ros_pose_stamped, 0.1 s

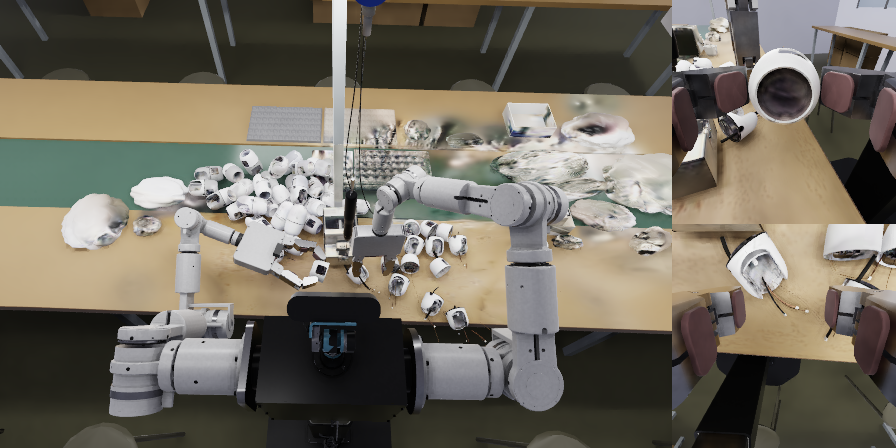R 414 -133 120, 0 0 -100, 4 -100 0, 91. L 382 40 181, -26 -94 -20, -96 27 0, 46. Camera -190 8 1415, 52 -1 -85, 2 -100 2
right_pose: {position: {x: 0.4137, y: -0.1331, z: 0.1200}, orientation: {x: 1.000, y: 0.020, z: -0.002, w: 0.001}}
right_gripper: {position: 0.0911}
left_pose: {position: {x: 0.3825, y: 0.0401, z: 0.1811}, orientation: {x: 0.468, y: -0.617, z: 0.383, w: 0.504}}
left_gripper: {position: 0.0465}

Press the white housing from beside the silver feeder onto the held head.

right_gripper: {position: 0.0908}
left_pose: {position: {x: 0.3826, y: 0.0402, z: 0.1808}, orientation: {x: 0.468, y: -0.617, z: 0.383, w: 0.504}}
left_gripper: {position: 0.0312}
